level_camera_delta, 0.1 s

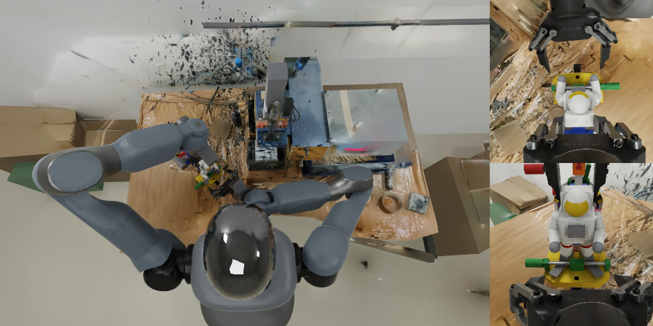R -137 1137 364, -58 63 51, 67 1 74, 101. L -184 1042 405, -6 99 9, -72 2 -69, 42. Camera 1283, -1 93 36, 100 1 0

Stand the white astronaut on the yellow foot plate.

R500500500500500500501 L497502504497500496484
